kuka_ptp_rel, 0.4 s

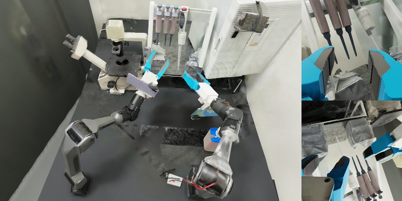R joints -28 69 -52 75 52 -112, 454 -251 311, 89 35 -29, -25 91 33, 58. L joints -40 110 -70 -13 -60 172, 526 -96 351, 83 -43 36, -32 -89 -34, 59. Camera -167 -42 992, 56 -1 -83, 2 -100 3

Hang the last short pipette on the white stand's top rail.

R: GRIP(58.7)
L: PTP_REL {A1 1.33, A2 -6.80, A3 8.20, A4 0.23, A5 2.87, A6 -12.32}
L: GRIP(59.8)
